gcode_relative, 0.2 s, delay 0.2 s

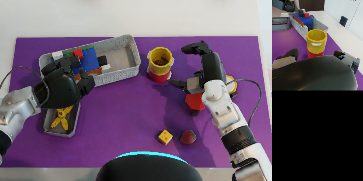R 393 -56 84, 28 89 -35, 96 -28 5, 78, tips -33 35 136, -37 127 128, -56 41 57. L 343 194 112, 83 1 -56, 4 -100 4, 35, tips 3 61 132, 5 104 135, 44 42 57. Camera 13 6 855, 37 4 -93, 8 -100 -1

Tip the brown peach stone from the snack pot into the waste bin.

T1 G91 G1 X2.7 Y8.2 Z-3.8 A-0.2 B0.0 C-0.1 S84.2
T2 G91 G1 X-5.7 Y-9.0 Z17.4 A-0.9 B1.3 C-2.2 S48.6
T2 M100 (index) 0.2 1.1 0.2
